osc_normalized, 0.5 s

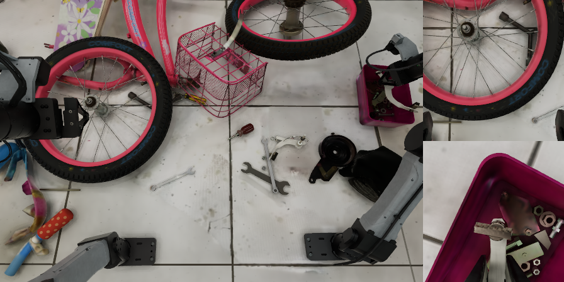R 482 -502 94, 22 11 -97, 34 -94 -3, 15. L 276 350 304, 45 0 -89, 0 -100 0, 98. Camera 79 56 719, 32 -1 -95, -2 -100 0

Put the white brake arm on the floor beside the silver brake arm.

[0.003, -0.001, 0.072, -0.012, -0.042, 0.001, 1.00, 0.000, 0.000, 0.000, 0.000, 0.000, 0.000, -1.00]
